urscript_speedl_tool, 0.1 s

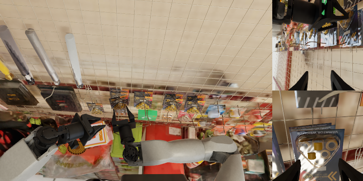R -65 949 424, -23 1 97, -97 -1 -23, 57. L -130 799 303, 70 54 47, -56 0 83, 33. Camera 1434, 1 87 49, 100 -1 0

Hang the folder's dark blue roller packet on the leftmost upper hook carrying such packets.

speedl(in_tool([0.011, 0.008, -0.021, -0.03, 0.04, -0.02]), a=5) # right
rq_move(92) # right
speedl(in_tool([0.000, 0.000, 0.000, 0.00, 0.00, 0.00]), a=5) # left
rq_move(156) # left
